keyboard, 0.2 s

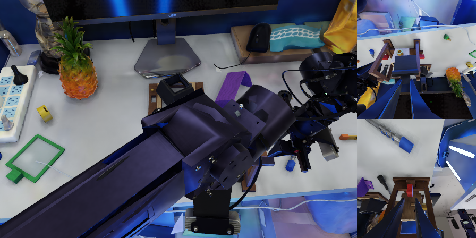R 195 515 310, -39 92 -1, -1 -1 -100, 21. L 54 419 232, 6 88 48, -100 3 6, 18. Camera 607, 0 80 61, 100 0 0

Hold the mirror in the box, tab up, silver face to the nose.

R> x1 L> d14 f3 w16 i4 j1 x18
